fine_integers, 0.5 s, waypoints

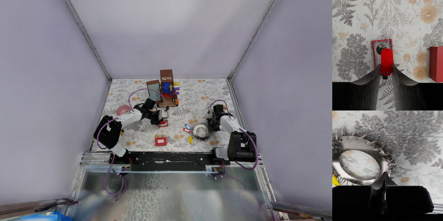R 195 -302 26, 18 9 -98, 4 -100 -9, 0. L 258 65 57, 4 -68 -73, -100 -3 -2, 22. Camera -173 -1 957, 51 2 -86, 1 -100 -2
19512,-30222,2575,-30378,-445,-2721,0,25782,6459,5734,18153,-17708,7372,2193

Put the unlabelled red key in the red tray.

18314,-32028,908,-31285,-940,-1706,0,26153,6158,5517,18127,-17503,7187,0
